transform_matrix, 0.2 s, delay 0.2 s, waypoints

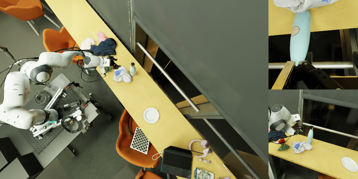R 808 -46 233, 64 -24 -73, 30 95 -4, 76. Camera 551 -551 1352, 16 17 -97, 72 -70 -1
matrix: -0.704 0.301 0.644 0.808 0.192 0.953 -0.236 -0.046 -0.684 -0.043 -0.728 0.233; gripper: 0.076

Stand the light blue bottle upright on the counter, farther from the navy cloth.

matrix: -0.634 0.394 0.666 0.807 0.265 0.919 -0.292 -0.110 -0.727 -0.009 -0.687 0.271
